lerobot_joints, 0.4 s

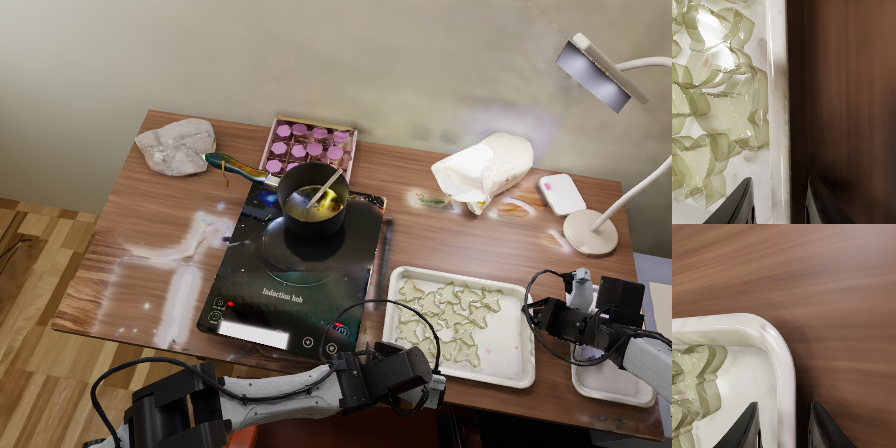R joints -9 91 40 -10 -27 12, 340 -377 29, 50 38 -78, -10 -87 -49, 26. L joints -71 128 91 -18 -14 38, 219 -108 26, 41 -45 -79, -85 12 -50, 27. Camera 16 32 913, 50 1 -87, 5 -100 2
{"right_j1.pos": -9.0, "right_j2.pos": 90.8, "right_j3.pos": 39.7, "right_j4.pos": -10.2, "right_j5.pos": -26.9, "right_j6.pos": 11.8, "right_grip.pos": 27, "left_j1.pos": -70.6, "left_j2.pos": 128.5, "left_j3.pos": 91.1, "left_j4.pos": -17.6, "left_j5.pos": -13.5, "left_j6.pos": 37.9, "left_grip.pos": 27}

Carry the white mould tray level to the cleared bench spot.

{"right_j1.pos": -10.7, "right_j2.pos": 85.4, "right_j3.pos": 44.1, "right_j4.pos": -18.8, "right_j5.pos": -27.8, "right_j6.pos": 10.3, "right_grip.pos": 28, "left_j1.pos": -71.2, "left_j2.pos": 125.7, "left_j3.pos": 94.2, "left_j4.pos": -22.9, "left_j5.pos": -14.3, "left_j6.pos": 38.0, "left_grip.pos": 28}
